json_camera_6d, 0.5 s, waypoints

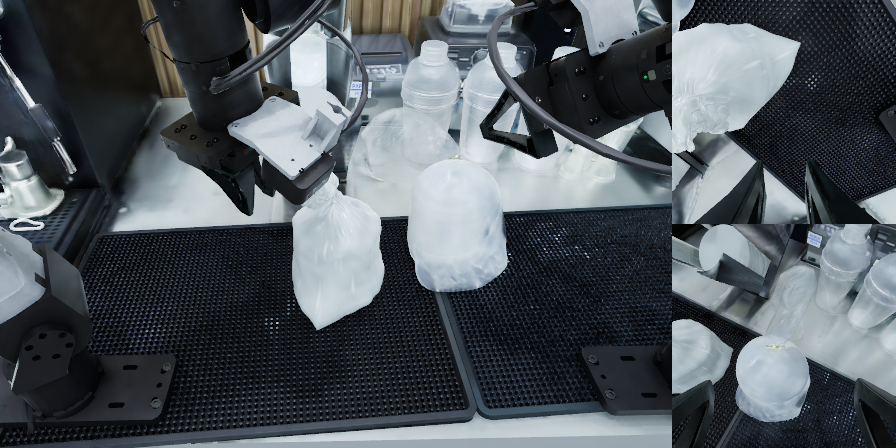R 183 -106 428, -40 3 92, 85 -38 38, 93. L -76 -30 429, 11 70 71, -60 61 -52, 28. Camera 427, 0 -76 -65
{"right": {"position": [0.183, -0.106, 0.428], "rotation": [-0.357, -0.925, -0.128, 0.846, -0.378, 0.377], "gripper": 0.093}, "left": {"position": [-0.076, -0.030, 0.429], "rotation": [0.794, 0.369, -0.483, -0.598, 0.613, -0.516], "gripper": 0.028}}

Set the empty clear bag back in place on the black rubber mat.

{"right": {"position": [0.183, -0.106, 0.428], "rotation": [-0.359, -0.925, -0.127, 0.845, -0.380, 0.376], "gripper": 0.092}, "left": {"position": [-0.119, -0.038, 0.422], "rotation": [0.783, 0.380, -0.492, -0.605, 0.651, -0.458], "gripper": 0.028}}
